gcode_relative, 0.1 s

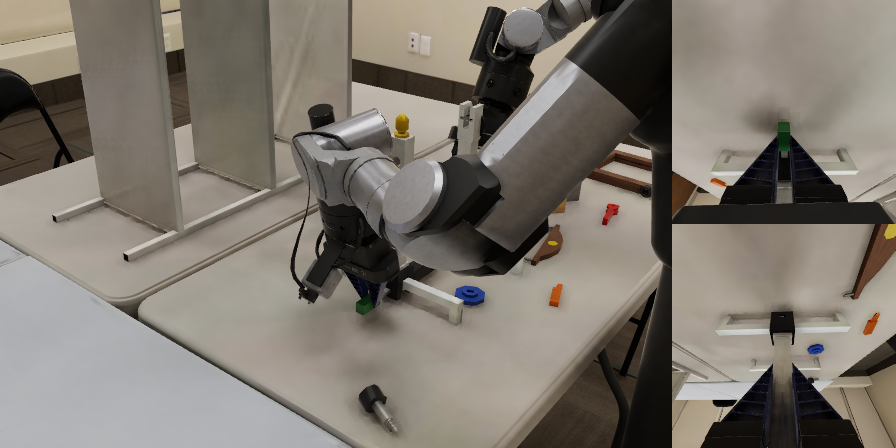R 383 -106 111, 1 45 -89, -100 0 -1, 24. L 382 152 24, 1 -22 -98, 100 1 0, 16. Camera -206 912 640, 58 -68 -45, -76 -65 0

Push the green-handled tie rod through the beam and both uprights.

T1 G91 G1 X0.0 Y0.0 Z0.0 A0.0 B0.0 C0.0 S0.0
T2 G91 G1 X0.2 Y-4.1 Z0.0 A0.0 B0.0 C0.0 S0.0
